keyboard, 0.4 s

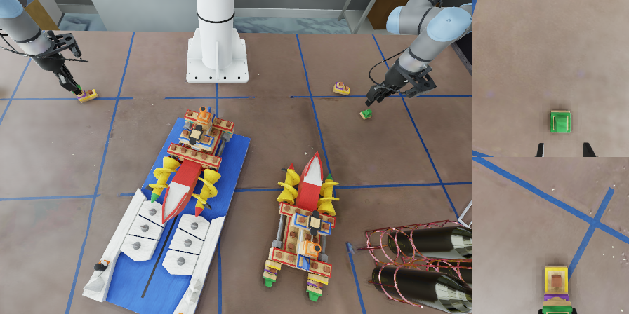R -565 646 568, 1 100 0, 52 -1 -85, 31. L 560 631 539, 0 100 0, -94 0 -35, 50. Camera 705, 4 91 42, 100 -5 0

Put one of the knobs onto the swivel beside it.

R> f3 x31
